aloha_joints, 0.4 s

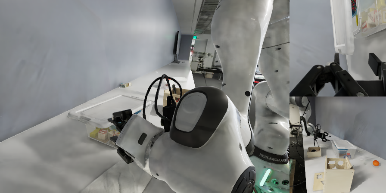R joints 6 22 47 -127 -96 90 52, 530 254 134, 80 -55 -23, -21 11 -97, 54. Camera 349 614 366, 24 -93 -29, -96 -27 9
[0.106, 0.390, 0.814, -2.225, -1.674, 1.564, 0.910, 0.61]

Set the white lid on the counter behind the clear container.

[0.142, 0.454, 0.794, -2.171, -1.708, 1.503, 0.918, 0.61]
